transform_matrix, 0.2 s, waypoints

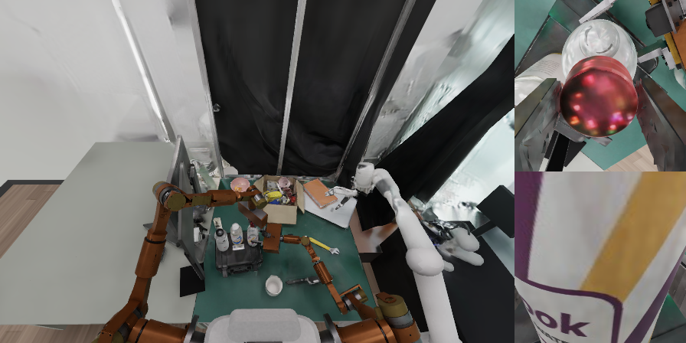R 471 26 206, 20 96 -21, 98 -20 -1, 58. L 472 35 350, 0 0 -100, -67 -74 0, 31. Camera -59 18 1329, 68 -1 -74, 0 -100 0
right matrix: 0.049 0.979 0.196 0.471 0.205 -0.201 0.958 0.026 0.977 -0.007 -0.211 0.206; gripper: 0.058
left matrix: 0.743 -0.670 -0.003 0.472 -0.670 -0.743 0.001 0.035 -0.002 0.001 -1.000 0.350; gripper: 0.031

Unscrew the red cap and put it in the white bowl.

right matrix: 0.051 0.979 0.196 0.471 0.205 -0.202 0.958 0.026 0.977 -0.009 -0.211 0.206; gripper: 0.048
left matrix: 0.953 -0.303 -0.002 0.473 -0.303 -0.953 -0.003 0.035 -0.001 0.004 -1.000 0.351; gripper: 0.020
